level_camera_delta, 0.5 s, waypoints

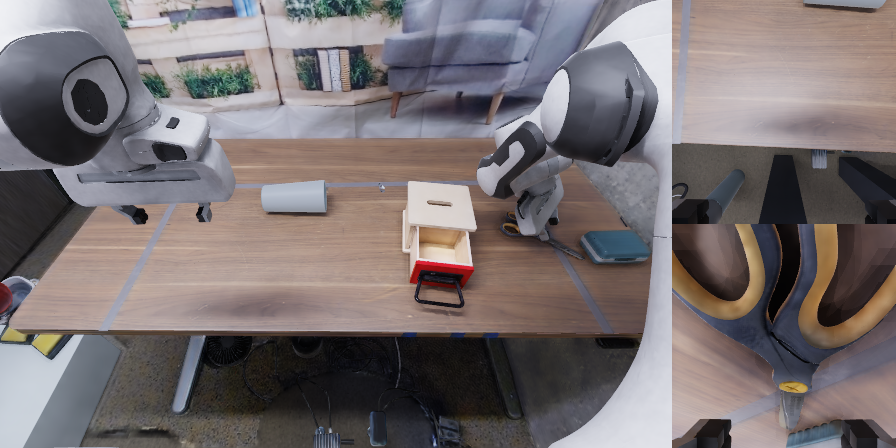R 526 583 531, 47 76 -46, 68 3 74, 56. L -236 315 315, 1 100 1, 100 -1 3, 78. Camera 628, -1 73 68, 100 1 0

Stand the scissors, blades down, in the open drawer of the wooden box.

R502529504504503500501
